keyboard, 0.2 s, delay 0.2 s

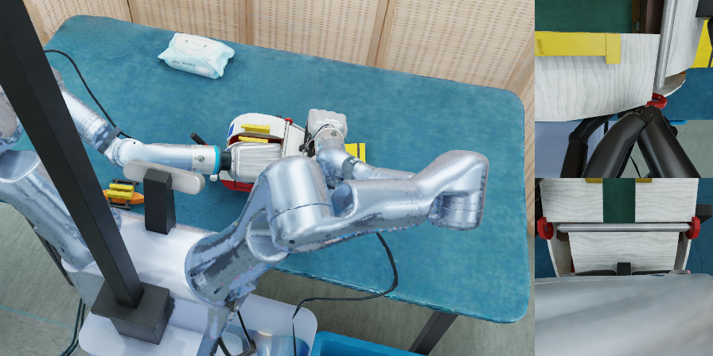R 94 912 759, -48 87 7, 13 -1 99, 13, tips -5 100 107, -24 111 137, -25 80 84, -39 82 69, -57 80 62. L 12 927 677, 19 98 -4, 97 -19 -12, 14, tips 23 95 109, 54 108 136, 46 80 85, 53 84 62, 67 80 48. Camera 1058, 1 80 59, 100 -1 0

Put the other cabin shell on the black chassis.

R> w4 x13 L> d1 w3 x14
